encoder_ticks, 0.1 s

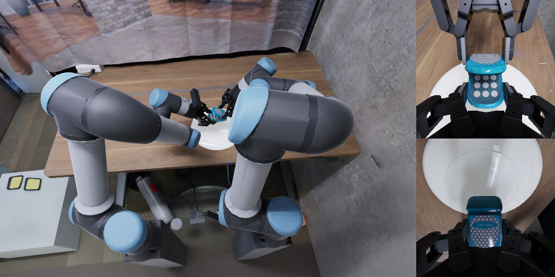R joints -196 -79 115 -110 -57 63, 496 -116 132, -7 59 -81, -99 -11 1, 48. L joints -211 -63 123 -186 -127 -320, 491 -66 105, 8 -75 -65, -99 -11 0, 49. Camera -139 -5 957, 52 -3 -86, -9 -100 -2
-183,1152,3354,797,1399,2763,48,-357,1337,3451,-68,604,-1589,49

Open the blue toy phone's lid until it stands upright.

-280,1237,3314,1052,1578,2496,8,-357,1337,3451,-68,603,-1589,9
